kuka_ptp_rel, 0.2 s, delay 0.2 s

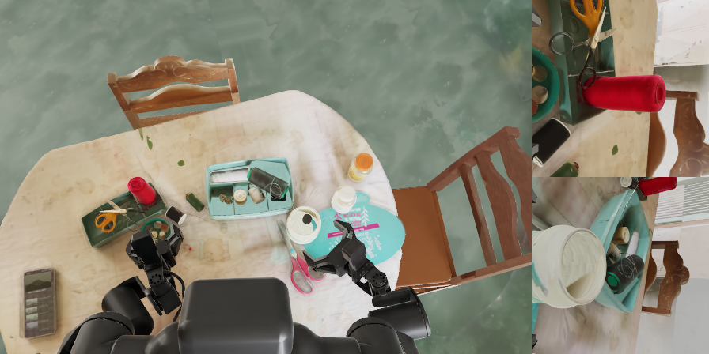R joints 43 -25 -7 -131 -11 12 33, 301 -172 56, 66 65 -37, 70 -71 0, 107. L joints 31 46 -23 -140 48 9 71, 303 255 49, 78 32 -54, 38 -92 0, 99. Camera 54 -44 1171, 34 0 -94, 1 -100 0

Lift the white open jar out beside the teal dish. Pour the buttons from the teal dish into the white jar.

R: PTP_REL {A1 -2.39, A2 0.02, A3 1.69, A4 3.02, A5 0.11, A6 -2.17, A7 0.78}
L: PTP_REL {A1 -0.15, A2 -1.51, A3 -0.06, A4 2.03, A5 -2.11, A6 -0.91, A7 -1.47}
L: GRIP(99.8)
